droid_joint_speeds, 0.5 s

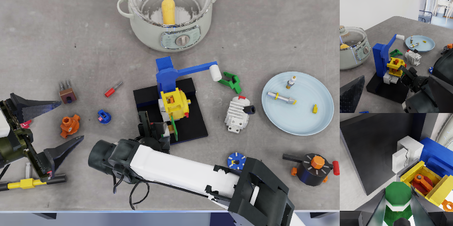R joints 66 126 101 -66 54 -25, 306 12 94, 70 -37 -61, 70 18 70, 28. L joints 9 51 61 -47 59 33, 240 185 316, 53 -79 -33, -83 -56 1, 80. Camera 2 6 878, 41 -1 -91, -2 -100 0

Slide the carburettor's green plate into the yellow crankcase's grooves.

[-0.02, -0.04, -0.07, 0.09, 0.01, -0.07, 1.00, 0.00, 0.00, 0.00, 0.00, 0.00, 0.00, 0.09]
